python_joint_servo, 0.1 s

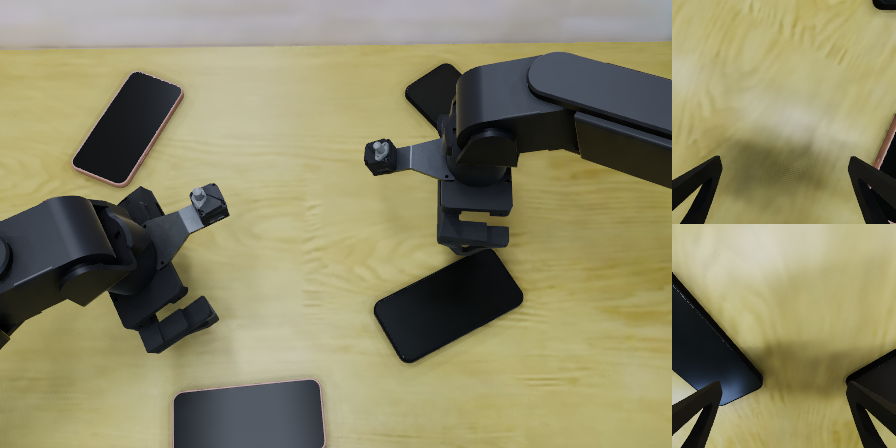R joints -69 32 94 -76 -65 31 70, 461 -163 57, -1 -2 -100, 98 -19 -1, 99. L joints 38 -39 -55 95 52 -24 -65, 411 129 63, 16 -39 -91, -93 -37 0, 98. Camera 117 14 760, 43 -5 -90, -12 -99 0
right.servo_j([-1.203, 0.561, 1.632, -1.335, -1.132, 0.535, 1.225])
right.gripper.move(0.099)
left.servo_j([0.668, -0.681, -0.965, 1.656, 0.908, -0.422, -1.137])
left.gripper.move(0.098)

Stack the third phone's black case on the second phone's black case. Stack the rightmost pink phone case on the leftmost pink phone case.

right.servo_j([-1.222, 0.577, 1.678, -1.419, -1.084, 0.574, 1.214])
right.gripper.move(0.100)
left.servo_j([0.638, -0.695, -0.985, 1.734, 0.892, -0.452, -1.170])
left.gripper.move(0.100)
